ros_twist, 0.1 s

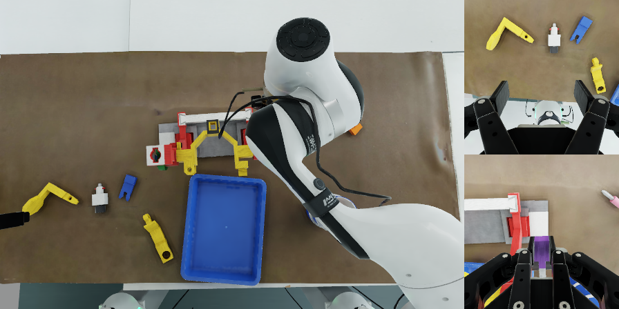R 657 -114 207, 3 -6 -100, 4 -100 6, 22. L 389 485 308, 0 0 -100, 8 -100 0, 81. Camera 459 2 858, 12 0 -99, -1 -100 0

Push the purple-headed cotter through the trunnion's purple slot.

right_twist: {linear: {x: 0.002, y: -0.004, z: -0.001}, angular: {x: -0.05, y: 0.00, z: -0.04}}
right_gripper: {position: 0.000}
left_twist: {linear: {x: 0.000, y: 0.000, z: 0.000}, angular: {x: 0.00, y: 0.00, z: 0.00}}
left_gripper: {position: 0.081}
